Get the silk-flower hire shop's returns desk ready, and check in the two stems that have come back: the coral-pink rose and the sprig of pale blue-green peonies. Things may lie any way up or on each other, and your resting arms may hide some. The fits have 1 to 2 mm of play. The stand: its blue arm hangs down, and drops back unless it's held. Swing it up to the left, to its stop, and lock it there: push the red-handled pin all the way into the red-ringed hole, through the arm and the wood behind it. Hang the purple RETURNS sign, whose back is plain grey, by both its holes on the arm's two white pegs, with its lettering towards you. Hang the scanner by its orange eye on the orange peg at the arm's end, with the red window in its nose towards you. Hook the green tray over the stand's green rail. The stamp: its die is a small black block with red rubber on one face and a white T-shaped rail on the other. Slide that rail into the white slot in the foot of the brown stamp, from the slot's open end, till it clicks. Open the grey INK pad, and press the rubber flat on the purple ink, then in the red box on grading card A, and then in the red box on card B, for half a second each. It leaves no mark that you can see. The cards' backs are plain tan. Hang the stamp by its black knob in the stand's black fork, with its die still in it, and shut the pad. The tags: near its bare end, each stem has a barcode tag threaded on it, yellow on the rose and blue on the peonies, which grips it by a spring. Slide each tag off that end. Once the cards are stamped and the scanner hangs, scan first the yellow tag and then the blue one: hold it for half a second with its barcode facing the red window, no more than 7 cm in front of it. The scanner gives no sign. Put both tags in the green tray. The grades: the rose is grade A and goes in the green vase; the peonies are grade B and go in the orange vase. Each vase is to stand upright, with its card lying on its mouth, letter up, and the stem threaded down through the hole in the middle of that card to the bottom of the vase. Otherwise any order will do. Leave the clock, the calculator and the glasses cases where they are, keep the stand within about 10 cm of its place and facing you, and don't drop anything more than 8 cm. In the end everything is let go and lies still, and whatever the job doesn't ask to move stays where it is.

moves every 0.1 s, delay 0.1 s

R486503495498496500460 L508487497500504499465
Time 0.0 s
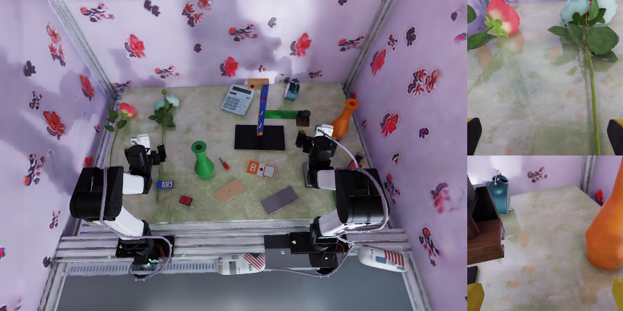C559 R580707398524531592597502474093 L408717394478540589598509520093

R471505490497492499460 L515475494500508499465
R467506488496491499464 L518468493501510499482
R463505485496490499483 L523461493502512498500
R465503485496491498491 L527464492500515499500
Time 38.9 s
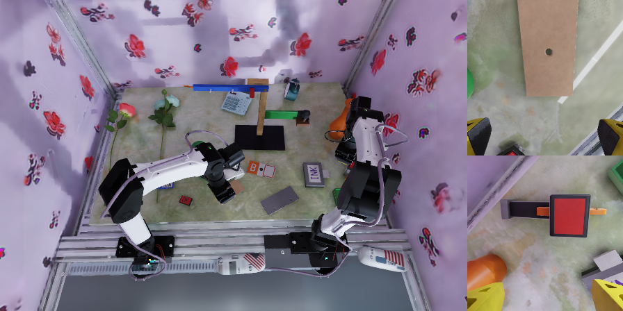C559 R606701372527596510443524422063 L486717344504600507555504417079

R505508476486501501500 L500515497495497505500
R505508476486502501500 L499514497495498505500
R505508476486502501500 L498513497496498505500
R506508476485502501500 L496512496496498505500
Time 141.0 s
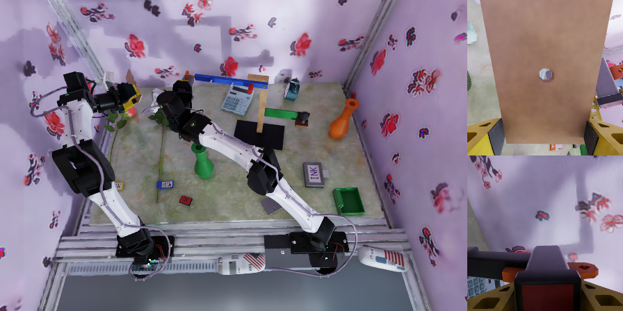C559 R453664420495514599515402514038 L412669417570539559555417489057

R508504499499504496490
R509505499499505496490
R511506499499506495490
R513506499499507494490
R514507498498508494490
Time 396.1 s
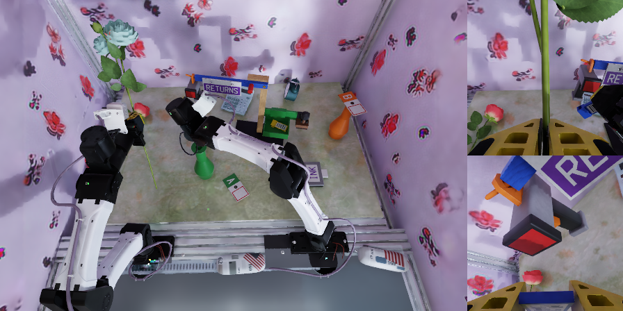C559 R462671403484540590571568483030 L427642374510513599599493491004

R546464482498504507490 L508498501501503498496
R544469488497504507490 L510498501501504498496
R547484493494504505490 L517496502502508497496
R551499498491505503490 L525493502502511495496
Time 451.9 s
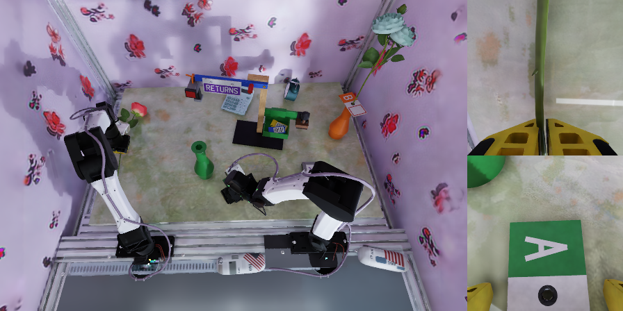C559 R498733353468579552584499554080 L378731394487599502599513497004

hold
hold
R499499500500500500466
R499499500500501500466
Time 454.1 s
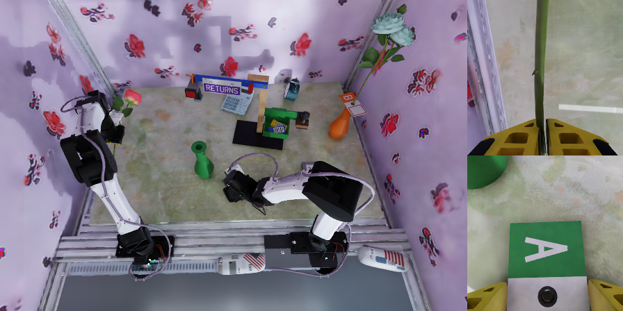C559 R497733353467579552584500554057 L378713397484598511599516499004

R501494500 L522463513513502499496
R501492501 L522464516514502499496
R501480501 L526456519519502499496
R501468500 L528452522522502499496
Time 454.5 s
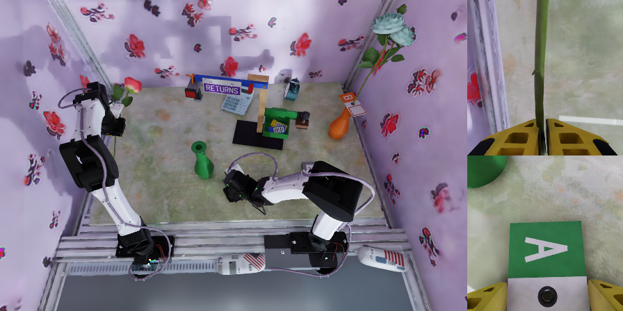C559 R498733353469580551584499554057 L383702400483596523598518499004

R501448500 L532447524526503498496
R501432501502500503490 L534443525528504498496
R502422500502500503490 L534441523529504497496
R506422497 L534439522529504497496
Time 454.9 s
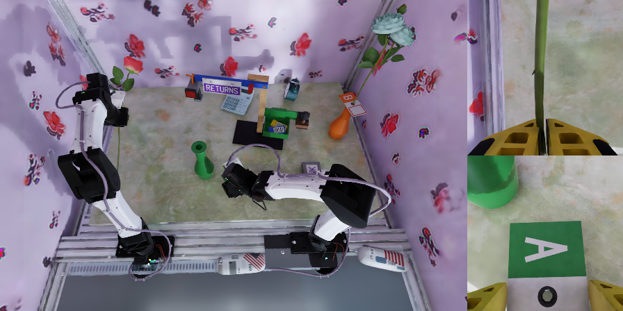C559 R496715354466578553584500554057 L393685404484588545598518500004

R508426496 L535438518529505496496
R509428496499500497490 L536436516530506495496
R504432499499499497490 L536434511530506494496
R499435501499499497490 L536432509530507494496
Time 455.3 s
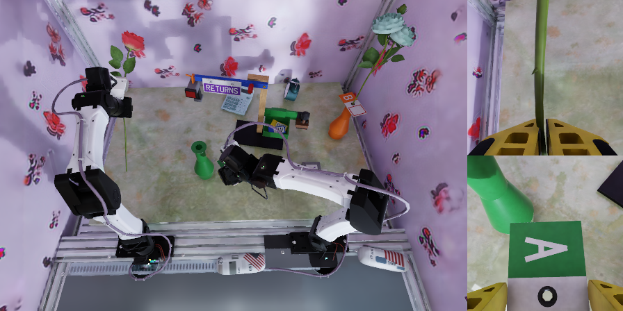C559 R495691355465577553584501554057 L404667405489574567599515500004

R490453505499499497490 L533437506528507494496
R482474509498499495490 L530443505525507494496
R478491512498499494490 L527448503523506494496
R474498514499499495490 L526450501522506494496
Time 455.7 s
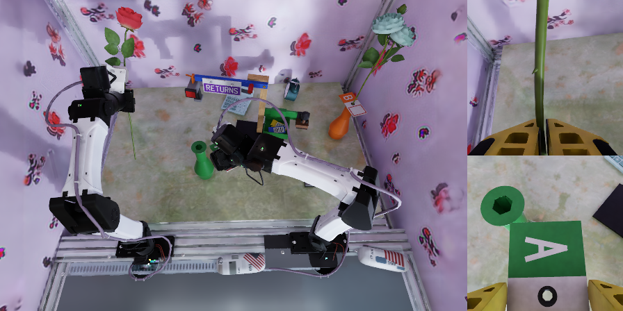C559 R488677359466578553584500554057 L412650402496558582599511498004

R471496516 L526449498522507494496
R468494518 L526447496522507494496
R478495513 L519457501518506496496
R480498512 L519458499518506496496
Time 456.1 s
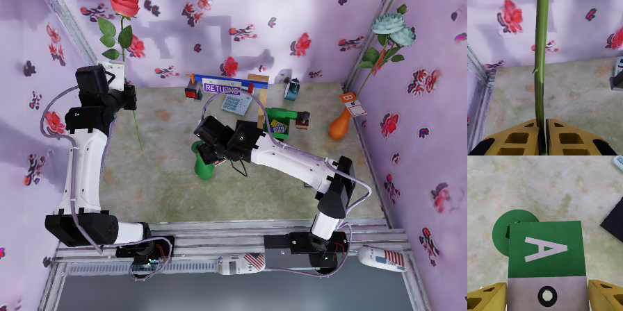C559 R478677364467579552584500554057 L419638398502544590600507494004

R481501511 L520458496518506495496
R475500514 L523454491520507494496
R480501512 L519458493518506495496
R485502509 L516458493518506496496
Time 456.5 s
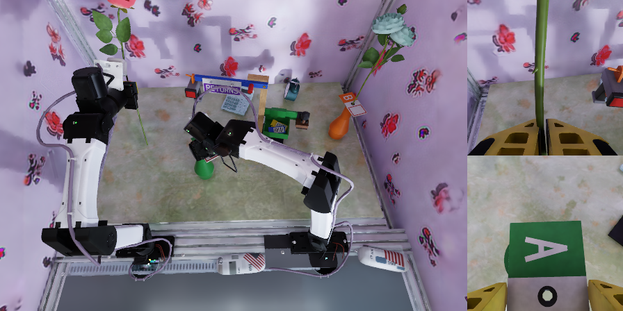C559 R472678367468579552584499553057 L424630394507533594600504491004

R488501507 L515463496516506496496
R488499507 L515467496514506496496
R488500507 L514468496514506497496
R490500506 L513470497513505497496
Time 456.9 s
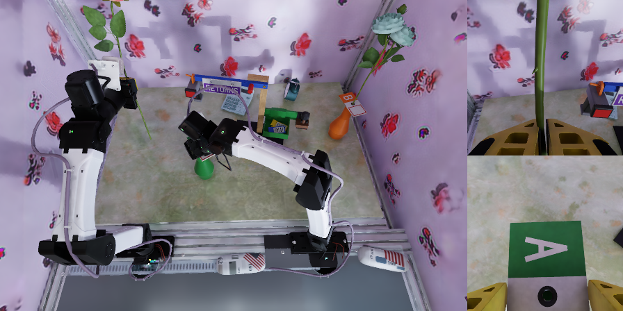C559 R469679369468579552584499553057 L426624390511525596599501488004

R492499505 L511473498512504498496
R493499504 L510476500511504498496
R495499504 L509478500510504498496
R495499503 L509478500510504498496
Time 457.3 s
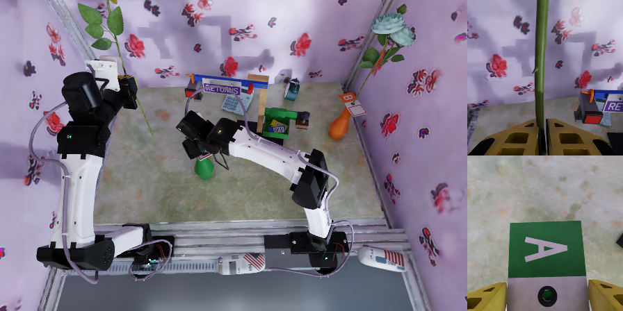C559 R468680370468579552584499553057 L428620388513520597599501486004

R495499504 L510477499510504498496
R494500504 L510477499510504498496
R494499504 L508479501509504499496
R494499504 L506482503508503499496
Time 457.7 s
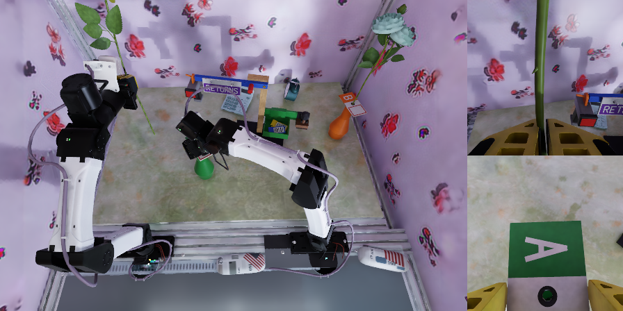C559 R468681370468579552584499553057 L429618387515517597599500485004

R495497503 L506484504508503499496
R495496503502499502490 L505484504508502499496
R495496503502499502490 L505484504507502499496
R495496503502499502490 L505483504507502500496
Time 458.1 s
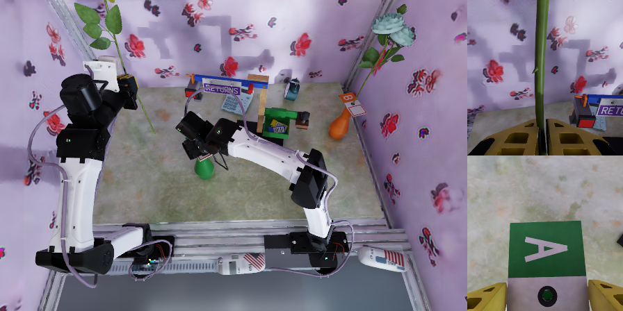C559 R468681370468580552584499553057 L429618387515516598599500485004

R495496503502499502490 L505485504507502500496
R495496503 L503487503506502500496
R495496503 L502491503504501500496
R496497503 L501496502
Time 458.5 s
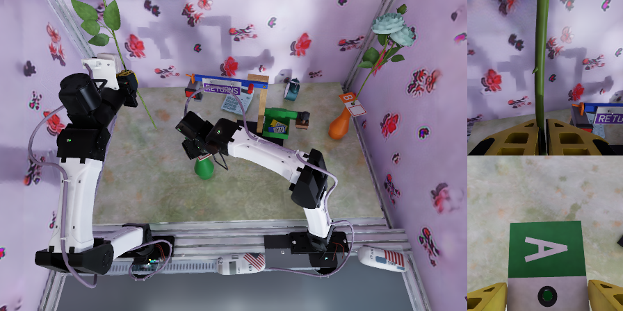C559 R467681370468579552584499553057 L431614387517510598598500483004

R497498502 L500500502
L500501502
L500502502
L500502502
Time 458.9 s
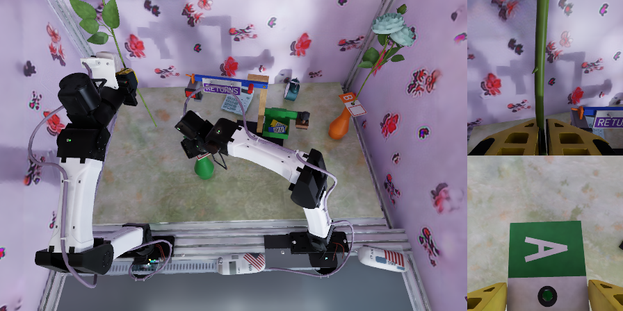C559 R467680371467578553584500554057 L431614387517509598598500483004

hold
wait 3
R501502500
R501503500
R500506500
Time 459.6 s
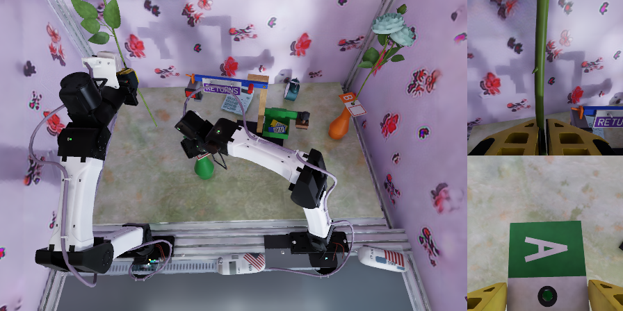C559 R466680371466578553584500554057 L431614388517510598598500482004

R501510499
R501511499
R503514498
R504514498
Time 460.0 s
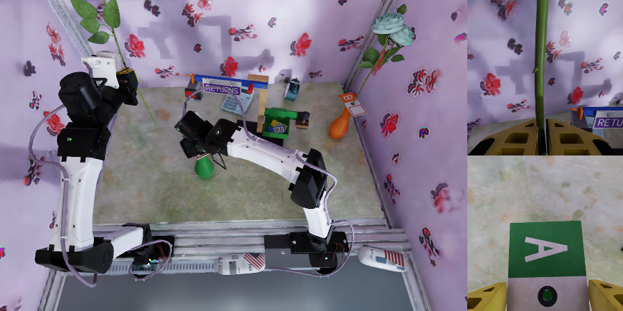C559 R465680371465577553584500554057 L431613388517509598598500482004

R504514497
R504512497
R504508498
R505507498
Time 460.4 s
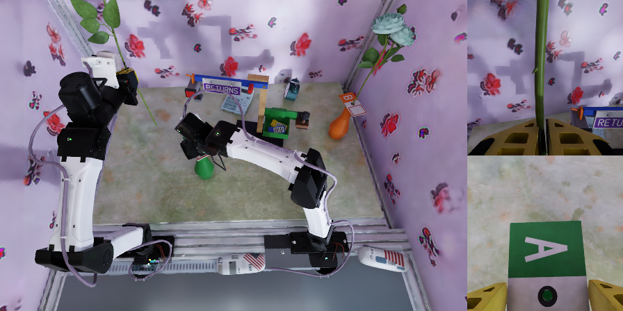C559 R465682371466577553584500554057 L431613388517509598598500482004

R505507498
R505507497
R505507497
R505504497
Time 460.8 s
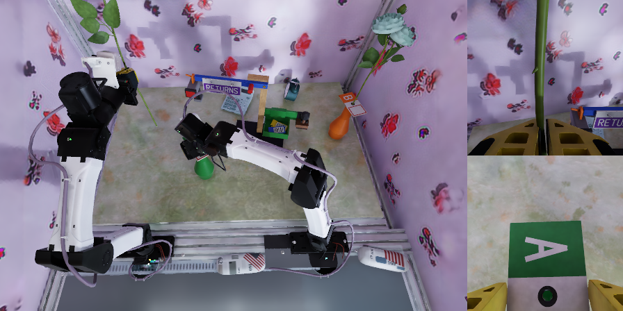C559 R465684371466578553584500554057 L431613388517509598598500482004

R504502498
R505502497
R505502497
R504502497
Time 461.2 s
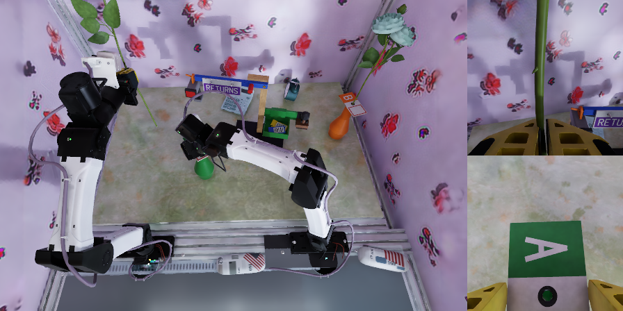C559 R465684371465577554584500554057 L431614388517510598598500482004

R504502497
R504502497
R504502497
R504502497
R504502497
R504502498
R503501498
R502501498
hold
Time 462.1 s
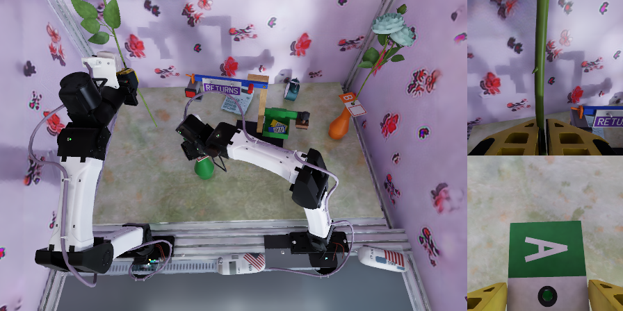C559 R466684371466577553584500554057 L431614388517510598598500482004

hold
hold
hold
R500500500500500499522
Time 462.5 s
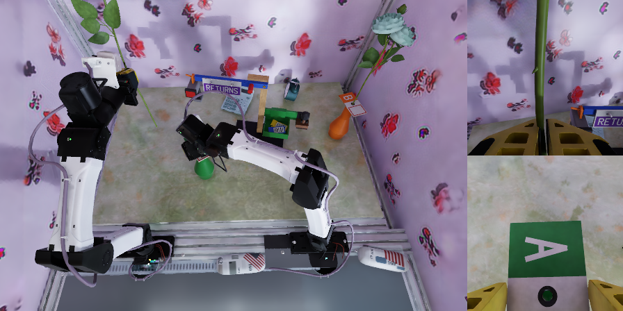C559 R466684371466577553584500554057 L431614388517510598598500482004

R500500500500500500522
R499499501501500500515
R494495503502500503500
R493493504502500504500
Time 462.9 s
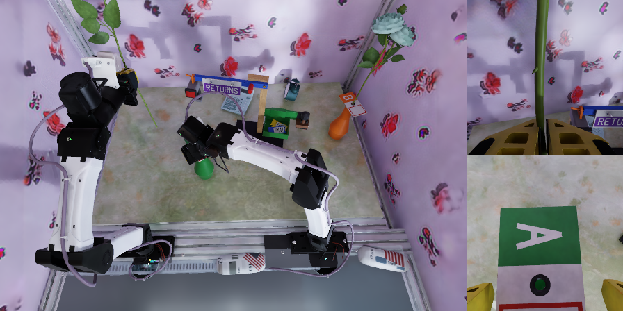C559 R468686370470580551584497554078 L431614388517510598598500482004

R493493504502500504500
R493491503502500504500
R494488503502500504500
R496483501502500503500
R497476498502500503500
R500466493502500503500
R505462488
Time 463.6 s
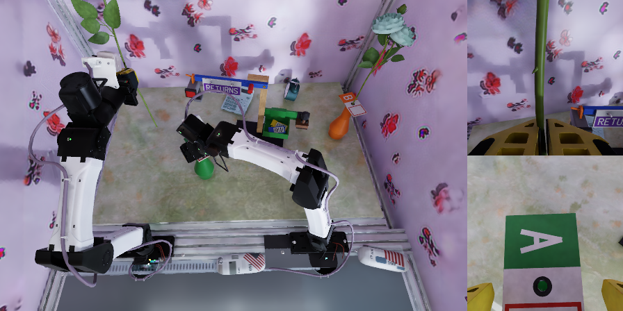C559 R468682370467579553584499554078 L431614388517510598598500482004

R516462481500502502500 L506500498500502500496
R526461478500504503500 L512499496500504500496
R525468482500504503500 L511499496500504500496
R532475484500507505500 L518499493500507500496
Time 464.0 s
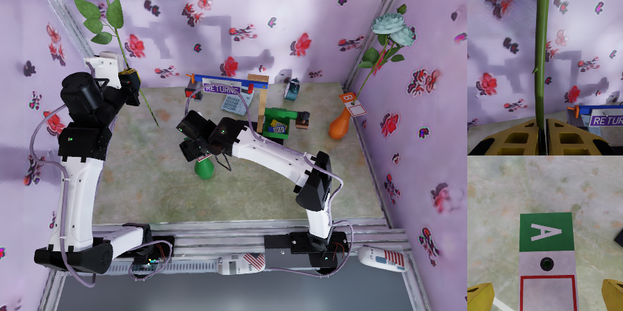C559 R471671365465577553584501554078 L434614387521510597598500479004

R539489484499509505500 L525498490500509500496
R541498485498510505500 L530498488500511500496
R540495487499512508500 L534497485500512500496
R539490491501513512500 L536497484500513500496
